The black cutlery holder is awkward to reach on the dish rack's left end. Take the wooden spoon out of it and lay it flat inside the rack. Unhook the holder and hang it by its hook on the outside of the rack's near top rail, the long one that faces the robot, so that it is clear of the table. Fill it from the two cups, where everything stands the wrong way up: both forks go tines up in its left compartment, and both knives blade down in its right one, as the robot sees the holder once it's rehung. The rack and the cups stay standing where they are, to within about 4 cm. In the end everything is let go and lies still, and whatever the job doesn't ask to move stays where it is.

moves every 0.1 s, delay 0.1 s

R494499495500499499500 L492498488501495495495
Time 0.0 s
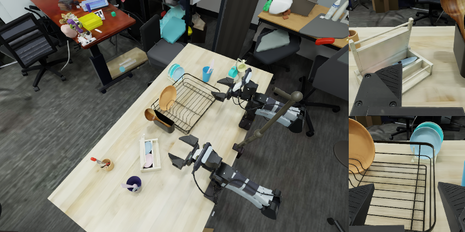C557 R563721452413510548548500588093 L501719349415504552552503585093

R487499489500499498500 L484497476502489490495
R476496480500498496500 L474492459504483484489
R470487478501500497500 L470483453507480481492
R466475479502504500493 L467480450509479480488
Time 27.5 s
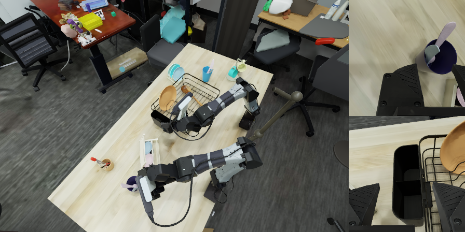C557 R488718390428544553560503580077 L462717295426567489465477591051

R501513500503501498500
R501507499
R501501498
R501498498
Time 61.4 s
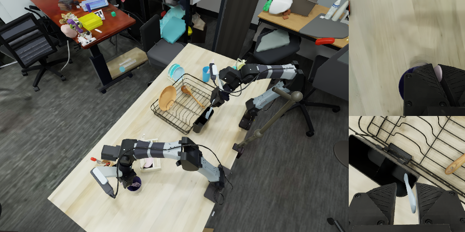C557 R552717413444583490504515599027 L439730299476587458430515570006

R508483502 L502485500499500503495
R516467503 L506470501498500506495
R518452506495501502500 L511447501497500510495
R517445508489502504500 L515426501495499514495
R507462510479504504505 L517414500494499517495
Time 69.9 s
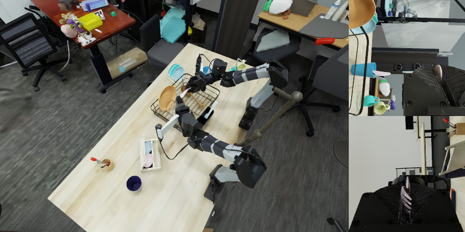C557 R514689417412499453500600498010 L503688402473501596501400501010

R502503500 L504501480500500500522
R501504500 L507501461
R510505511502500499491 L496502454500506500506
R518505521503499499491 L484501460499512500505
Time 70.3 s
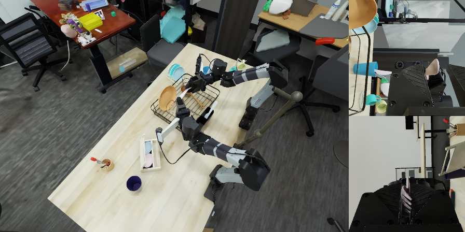C557 R514689417412499452500600499010 L503688394472500596503400500036

R522505512511497496491 L470506473498520498510
R522503496519495493491 L467502481499526499508
R521502476525491490491 L485491490502523503500
R520502470529489489491 L504486497503518505500
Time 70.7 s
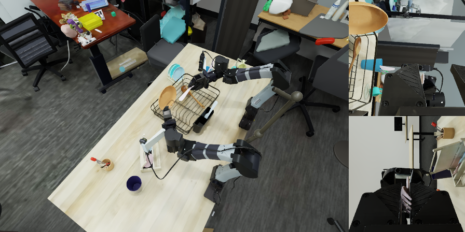C557 R519690422412507453503599511010 L488692383481503598497400503047

R521510469532490486491 L517485501502512505500
R523521471533491483491 L513488502502508503500
R525525473534493482491 L507490501501504502500
R527525475535494482491 L504491501
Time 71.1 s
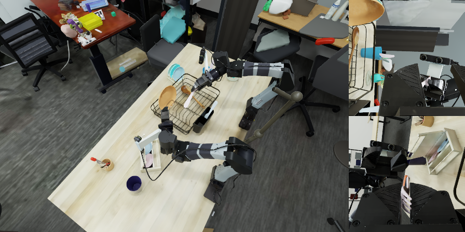C557 R522688412419529449505591542010 L489690383492501600500400501047

R528523478536494482491 L502492501
R529520481537495483491 L501494501
R528519485538495483491 L501498500
R527523487538496482491
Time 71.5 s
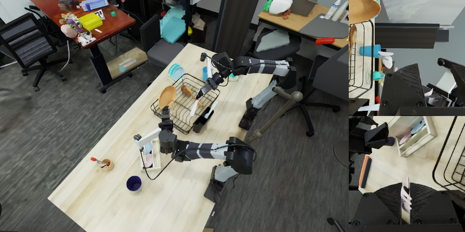C557 R528689401428553456508570571010 L490688383494500600502400500047

R524525491538497481491
R523525494539498482491
R517524499539498483491
R512523504540499485491
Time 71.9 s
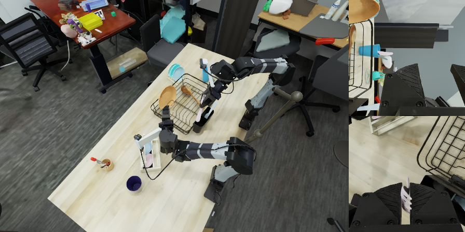C557 R533693390440574471505540592010 L490688383494500600502400500047

R508520510535500487491
R507517513531500489491
R509509517522502492491
R509503517514503495491
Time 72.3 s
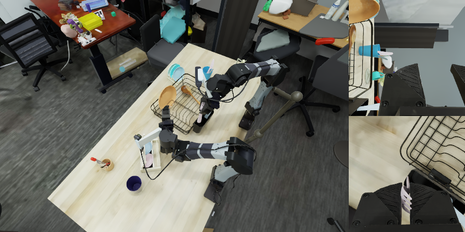C557 R532699387449585493502510599010 L490688383494500600502400500047

R510500516509503497491
R509498512506503497491
R508498510505502498491
R507498508504502498491
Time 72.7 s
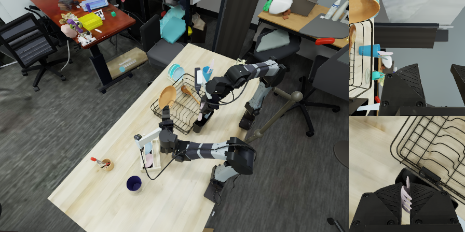C557 R533700389450587499503503600010 L490688383494500600502400500047

R506499506503502498491
R505499504
R503500502
hold
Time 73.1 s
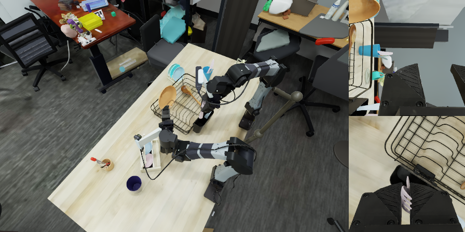C557 R534699391451587503504499600010 L490688383494500600502400500047

hold
hold
hold
hold
hold
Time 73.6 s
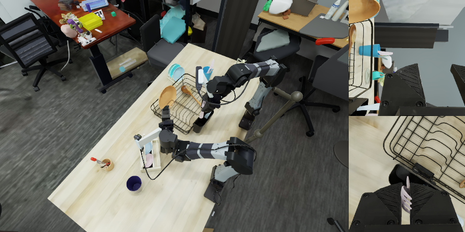C557 R535699391452587503505499600010 L490688383494500600502400500047

hold
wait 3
R497507497499500498491
R495513495498500495491
R494526493500500494491
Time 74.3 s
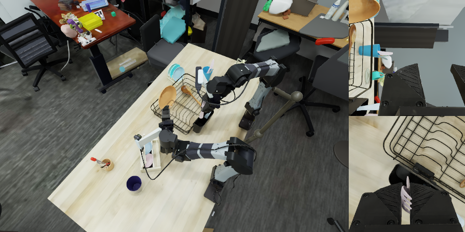C557 R534700391452588503505499600010 L490688383494500600502400500047

R493536491501500494491
R495531493502500496491
R495534493503500496491
R493533494504500497491
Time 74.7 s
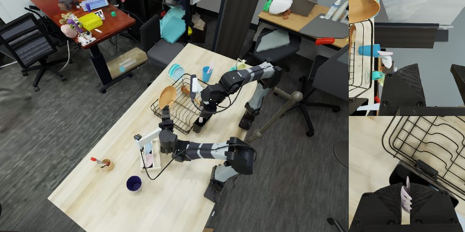C557 R533710389459591505505496600010 L490688383494500600502400500047

R493533496505501498491
R494523498504501499491
R495518499503501500491
R495515500503501500491
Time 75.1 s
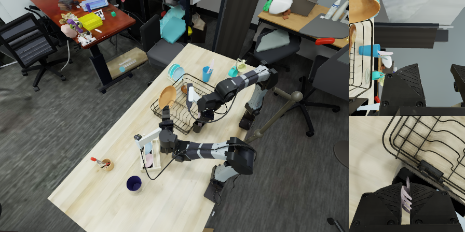C557 R532719387462592509504492600010 L490688383494500600502400500047

R496517501503501499491
R497518500504501498491
R498517501503500498491
R499512502
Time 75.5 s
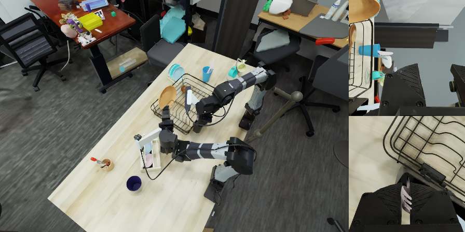C557 R530723386463592510504491599010 L490688383494500600501400500047

R500511503503500499491
R500511502503500499491
R500514502503501499491
R501514502503501498491
